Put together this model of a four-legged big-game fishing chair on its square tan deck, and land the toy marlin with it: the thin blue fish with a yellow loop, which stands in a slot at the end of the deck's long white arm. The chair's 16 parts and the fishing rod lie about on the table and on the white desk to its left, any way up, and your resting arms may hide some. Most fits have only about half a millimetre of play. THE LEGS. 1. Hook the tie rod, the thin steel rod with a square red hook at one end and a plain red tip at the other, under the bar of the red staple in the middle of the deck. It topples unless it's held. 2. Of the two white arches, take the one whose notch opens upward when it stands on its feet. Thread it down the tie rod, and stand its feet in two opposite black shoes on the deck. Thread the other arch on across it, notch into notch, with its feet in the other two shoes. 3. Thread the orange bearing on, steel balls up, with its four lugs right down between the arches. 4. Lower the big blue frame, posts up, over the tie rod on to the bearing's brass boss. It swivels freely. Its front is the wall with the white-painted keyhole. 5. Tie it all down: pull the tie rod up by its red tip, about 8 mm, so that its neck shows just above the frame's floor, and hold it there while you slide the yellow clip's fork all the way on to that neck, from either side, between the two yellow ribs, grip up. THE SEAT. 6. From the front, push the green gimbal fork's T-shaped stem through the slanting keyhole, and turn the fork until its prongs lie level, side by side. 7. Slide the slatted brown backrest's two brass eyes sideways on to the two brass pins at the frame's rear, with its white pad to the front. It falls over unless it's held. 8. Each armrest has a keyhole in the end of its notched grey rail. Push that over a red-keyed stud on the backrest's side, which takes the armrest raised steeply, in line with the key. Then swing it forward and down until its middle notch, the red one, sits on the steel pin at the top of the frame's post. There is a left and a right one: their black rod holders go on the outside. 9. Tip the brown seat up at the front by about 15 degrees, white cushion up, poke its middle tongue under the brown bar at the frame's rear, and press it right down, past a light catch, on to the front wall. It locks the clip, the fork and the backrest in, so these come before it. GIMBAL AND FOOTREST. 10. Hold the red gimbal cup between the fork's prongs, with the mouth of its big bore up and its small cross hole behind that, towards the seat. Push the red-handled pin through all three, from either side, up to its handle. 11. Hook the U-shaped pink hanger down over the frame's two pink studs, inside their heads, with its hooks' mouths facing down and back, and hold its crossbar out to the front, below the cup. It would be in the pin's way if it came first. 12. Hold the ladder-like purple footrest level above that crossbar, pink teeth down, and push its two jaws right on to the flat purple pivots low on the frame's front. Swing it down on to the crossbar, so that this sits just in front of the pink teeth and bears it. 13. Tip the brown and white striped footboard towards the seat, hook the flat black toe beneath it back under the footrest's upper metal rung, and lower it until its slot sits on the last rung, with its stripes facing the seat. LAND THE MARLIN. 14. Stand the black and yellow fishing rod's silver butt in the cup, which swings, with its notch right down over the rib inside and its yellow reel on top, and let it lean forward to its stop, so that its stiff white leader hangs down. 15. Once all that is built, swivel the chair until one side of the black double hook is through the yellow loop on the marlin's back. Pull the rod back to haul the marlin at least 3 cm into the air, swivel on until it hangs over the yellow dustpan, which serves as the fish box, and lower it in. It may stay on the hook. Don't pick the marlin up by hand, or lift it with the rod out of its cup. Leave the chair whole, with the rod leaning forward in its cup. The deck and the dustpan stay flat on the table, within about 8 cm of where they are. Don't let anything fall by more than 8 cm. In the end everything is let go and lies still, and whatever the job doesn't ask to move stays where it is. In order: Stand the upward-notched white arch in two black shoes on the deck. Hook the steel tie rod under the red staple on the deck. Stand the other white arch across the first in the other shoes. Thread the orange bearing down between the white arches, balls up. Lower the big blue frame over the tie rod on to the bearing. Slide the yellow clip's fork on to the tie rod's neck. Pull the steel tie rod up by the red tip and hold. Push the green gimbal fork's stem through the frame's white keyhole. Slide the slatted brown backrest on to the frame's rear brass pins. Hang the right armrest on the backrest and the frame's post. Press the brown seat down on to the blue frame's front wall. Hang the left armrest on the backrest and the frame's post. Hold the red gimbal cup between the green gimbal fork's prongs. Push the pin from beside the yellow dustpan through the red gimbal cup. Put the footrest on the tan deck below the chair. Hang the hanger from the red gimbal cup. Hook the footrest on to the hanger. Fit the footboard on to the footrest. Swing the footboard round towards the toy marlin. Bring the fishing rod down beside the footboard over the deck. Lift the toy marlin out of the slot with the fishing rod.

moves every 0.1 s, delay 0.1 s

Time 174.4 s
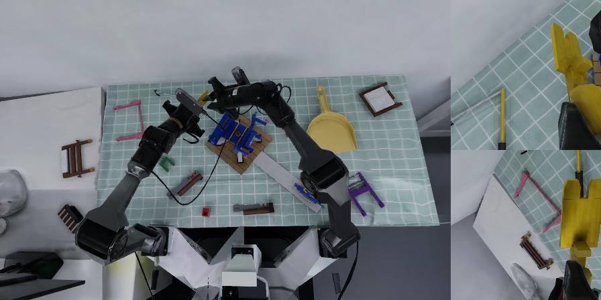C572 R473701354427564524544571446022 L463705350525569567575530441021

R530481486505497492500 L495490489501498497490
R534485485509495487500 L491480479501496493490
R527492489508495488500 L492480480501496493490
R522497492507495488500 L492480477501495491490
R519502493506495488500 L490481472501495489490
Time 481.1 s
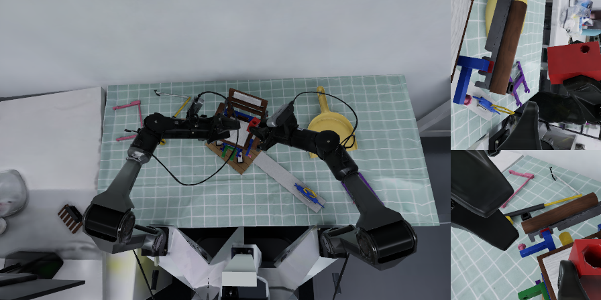C572 R508700334420542542557531576029 L495695329589544512543410505066

R501493518501497507490 L508493515493498492500
R501494514502498506490 L507493512494498493500
R501496508502498504490 L507493508496499494500
R500497502502498502490 L507493506497500495500
R499497500 L508493505498500496500
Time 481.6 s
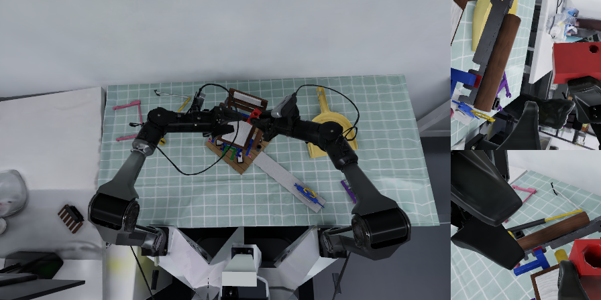C572 R509699339417537542554534577029 L497695335592538513536408516066

R499497499 L508494505498500496500
R499497499 L508494505499500496500
R499498499 L509494505499500496500
L508493503500500497500
L507493501
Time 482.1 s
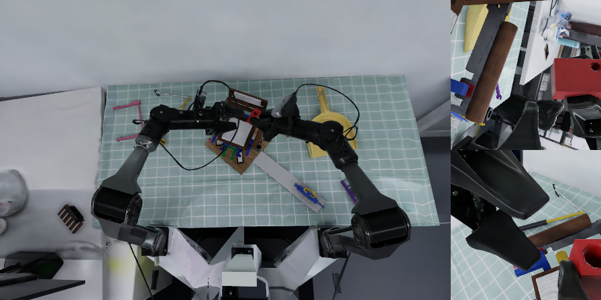C572 R509699339416536541553534578029 L499696337593535513532408520066

L505492499
L504492498
L504492498
L504492498
L503493499
L502495499
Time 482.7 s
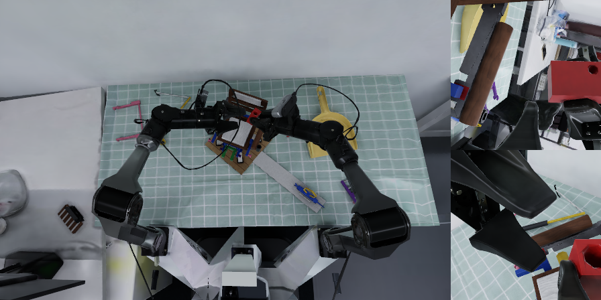C572 R509698339416536541552534578029 L500695337593534513532407520066

L501497499
L501498499
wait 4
L502501501
L505502502
L507503503500500499500
L508505504
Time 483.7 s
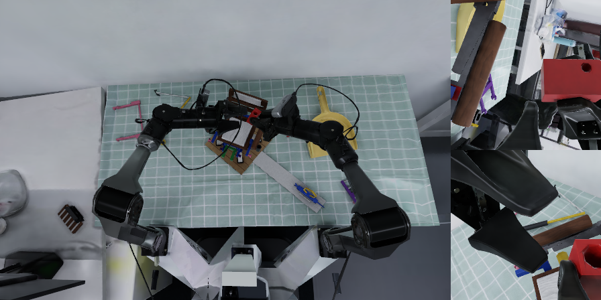C572 R509698339416536541552534578029 L501694337593533513531407519066

L508508505
L506509505
L503507503
L501506502
L501505502
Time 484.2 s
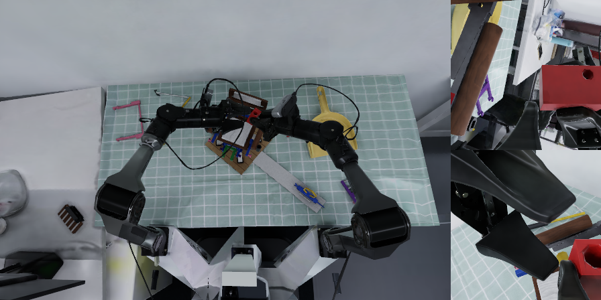C572 R509698339416536541552534578029 L504695338594533513530407519066

L501505502
L501505502
L500505502
L500503501
hold
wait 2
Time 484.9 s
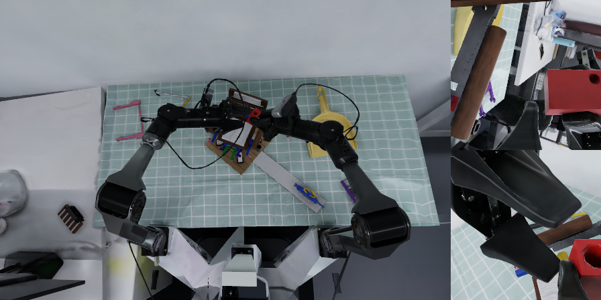C572 R509698339416536541552534578029 L504696339594533513530407519066

L504502501
L508503501500501499500
L510503501
L507502501
L506501501
L507501501
L508502501
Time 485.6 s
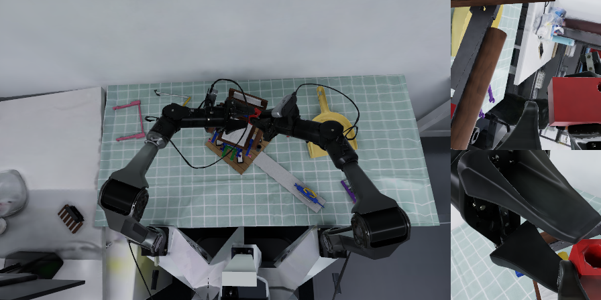C572 R509698339416536541552534578029 L507698339594532512530406519066

L509502501
L506501501500500500460
L503500500500500500460
L501499500500500500460
L500500500500500500460
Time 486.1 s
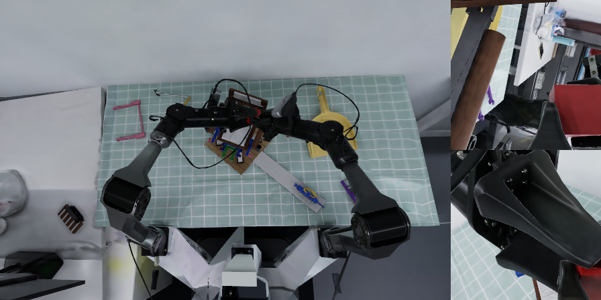C572 R509698339416536541552534578029 L509698339594532512530406519045

L500500500500500500460
L500499500500500500460
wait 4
R500500500499500500514
R500500499499500500514
R500500499499500500512
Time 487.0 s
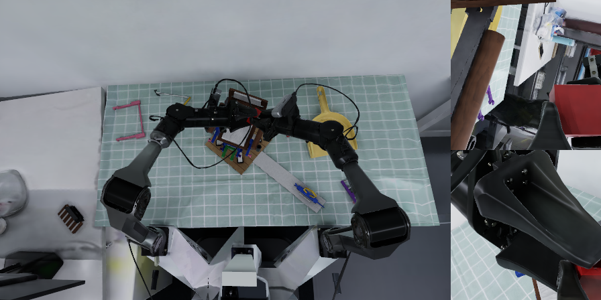C572 R509698339416536541552533578035 L509698339594532512530406519045

hold
hold
hold
R505499498
R509497496
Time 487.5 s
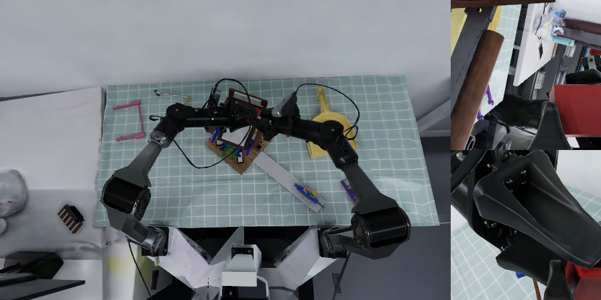C572 R509698339416536541553534578041 L509698340594532512530406519045

R513495494
R513494492
R512494491
R508497492
R507498493
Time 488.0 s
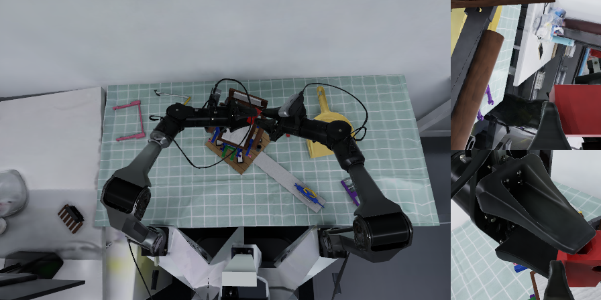C572 R513696338416536541553534578041 L509698340594532512530406519045

R507499493
R508498493
R508498492
R507498493
R505499494
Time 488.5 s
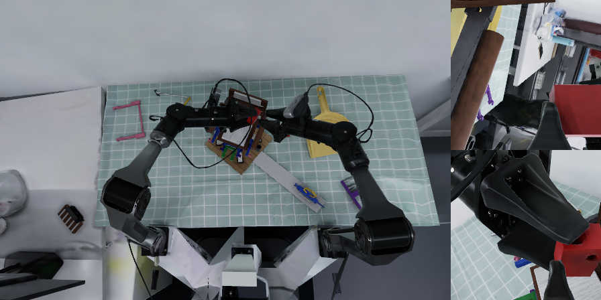C572 R516695337416536541552534578041 L509698340594532512530406519045

R503500495
R501501496
R501501496
R501501496
R501501497
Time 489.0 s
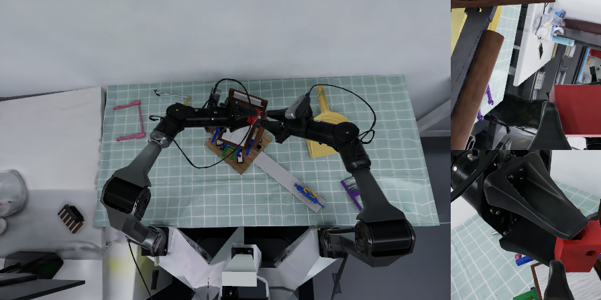C572 R517695336416536541552534578041 L509698340594532512530406519045

hold
hold
hold
hold
L490502497497498502490
L481503495494496504490
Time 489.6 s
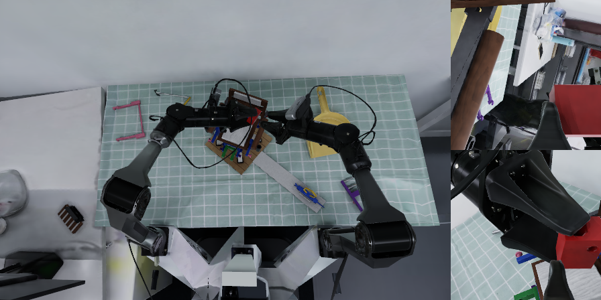C572 R517695335416536541552534578041 L509698339594533512530407519045

L470510490490493505490
L463515487487491506490
L469514488489493505490
R504505500499502498500 L471518486488493505490
R509510501497504496500 L471521483486493505490
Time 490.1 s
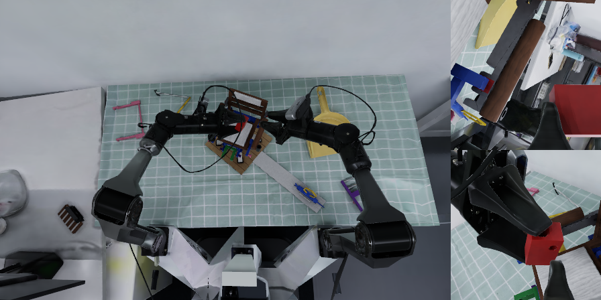C572 R517695335416536541552534578041 L498703335590542515535413535045

R510511501496505496500 L474520483487494504490
R513520506494508494495 L475523481486495505490
R514528509493510493495 L476525477486495505490
R513529509493510493500 L478523478486495504490
R514533510493511492500 L479525476486495504490
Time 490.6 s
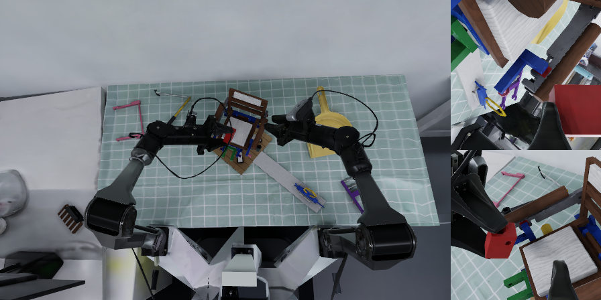C572 R521703336423545544561536570037 L488713327585551513537424554045

R514537510492512491500 L479526474485495504490
R513536509492511491500 L480524474486495503490
R513539508492511490500 L481525472486496503490
R515542508491512489500 L481525470485496503490
R514540508492511490500 L483523471486496503490
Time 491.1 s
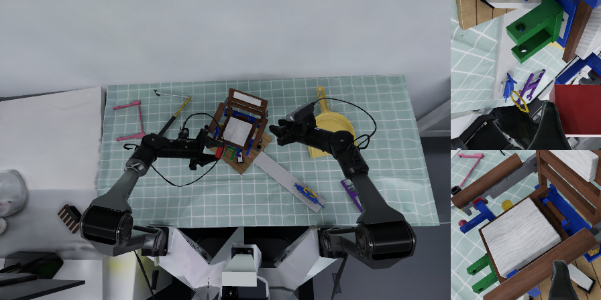C572 R527715337435558549574535557037 L481723318581558509537438569045

R517541508493512489500 L485521473487496503490
R519543507494512488500 L487519474488496502490
R517537506495511489500 L490515479490497501490
R519538506496512488500 L493508486494498501490
R521539506497512486500 L496503492496499500490
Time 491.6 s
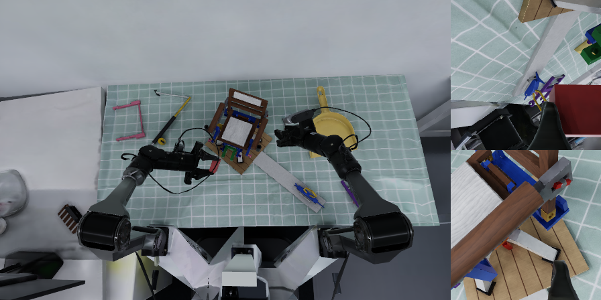C572 R534729339452570552586529542037 L476730309579562504536449578045

R519534505497510488500 L498501495
R521534506499511487500 L498501496
R522534507501511486500 L498501496
R519530506502510488500 L498501496
R517527508504509489500 L499500496
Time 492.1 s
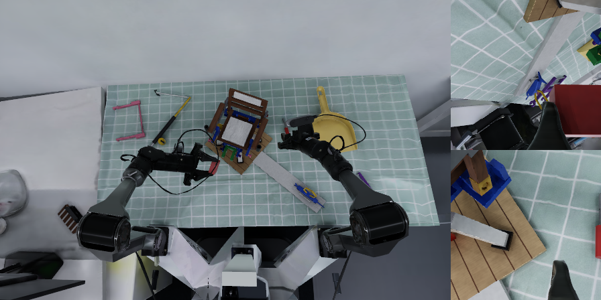C572 R542743339473579555595514527037 L476730309579562504535450579045

R514524509505507490500 L499500497
R512522509506506490500
R509516507505505492500
R505513507505503495500
R502512507505501496500
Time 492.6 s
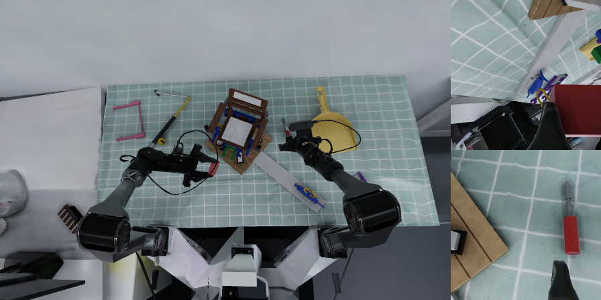C572 R547750341486578561598503520037 L476730308579562503535451580045

R499512507505501497500
R498509506505500498500
R496508505504499499500
R495508505503499500500
R494509505
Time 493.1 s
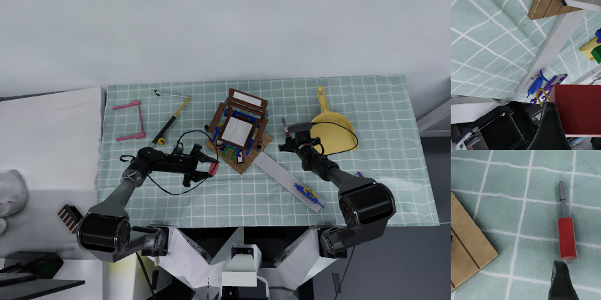C572 R547753342487576564598501519037 L476730308579562503535451580045

R495508504
R496505503
R496503503
R497502503
R497502502
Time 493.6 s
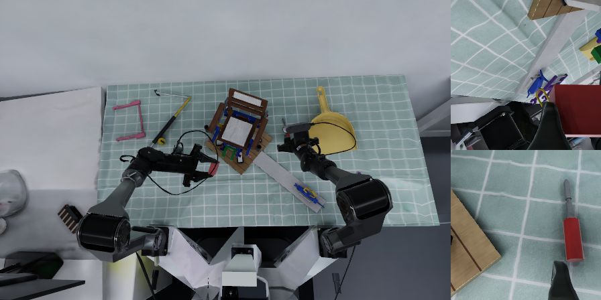C572 R546755343487576564598501519037 L476730308579562503535451580045

R498502502
R498502503
R498501502
hold
hold
hold
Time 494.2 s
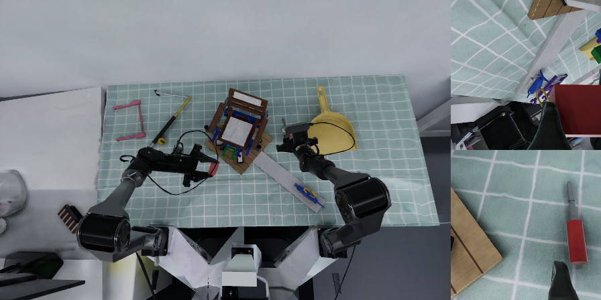C572 R546755343487575565598500519037 L476730308579562503535451580045

hold
R499506506500499501500
R498511511
R497509511
R498506513
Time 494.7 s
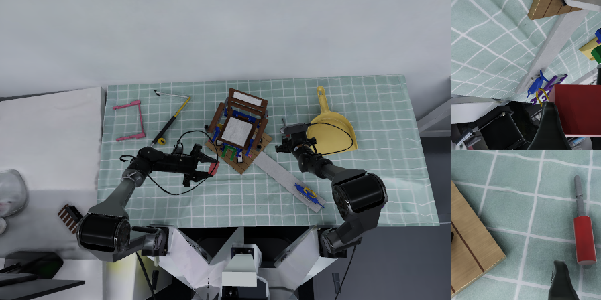C572 R545758344486576563598500521037 L476730308579562503535451580045

R500504514
R501504514
R501504512
R501503512
R501503511
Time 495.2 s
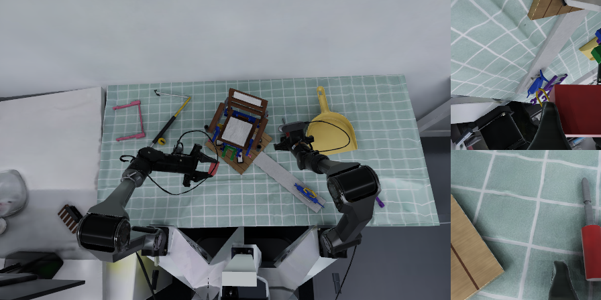C572 R544762347486576563598500522037 L476730308579562503535451580045

R501502512
R501501511
R501499509501501500463
R502498507501501500463
R502497505501501500478
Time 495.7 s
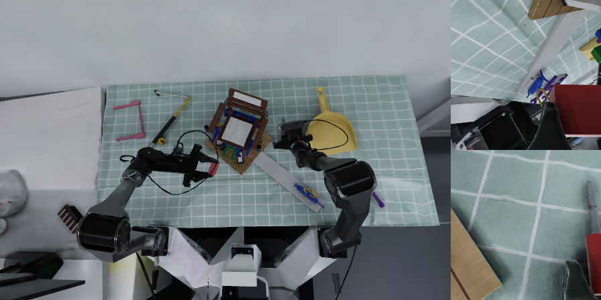C572 R543764349486576564598500522018 L476730308579562503535451580045

R502497504501501500488
R502497504501501500488
R502497504501501500488
R502497504
R502498503
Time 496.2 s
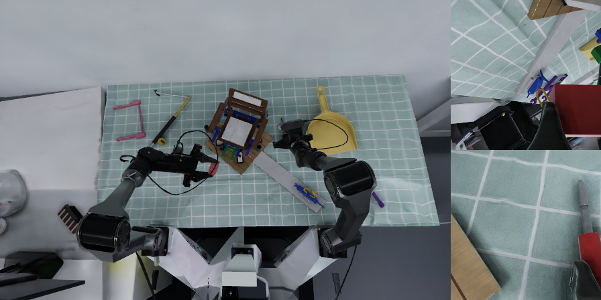C572 R544764350486576564598500521013 L476730308579562503535451580045

R501498502
hold
hold
hold
hold
